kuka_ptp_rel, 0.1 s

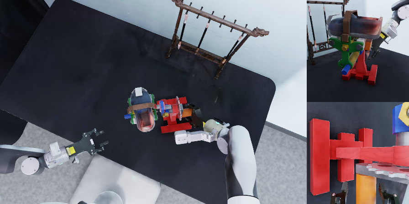R joints 83 41 -113 -61 10 -33 26, 554 -140 89, 25 63 -73, 62 48 62, 55. L joints -6 73 74 -127 -33 -22 30, 291 113 138, 78 -58 -23, -59 -81 2, 37. Camera 321 -96 1029, 21 11 -97, 48 -88 0

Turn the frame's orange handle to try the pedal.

R: PTP_REL {A1 0.73, A2 1.33, A3 0.01, A4 -1.36, A5 0.07, A6 -0.07, A7 0.59}
R: GRIP(55.4)
L: GRIP(38.0)
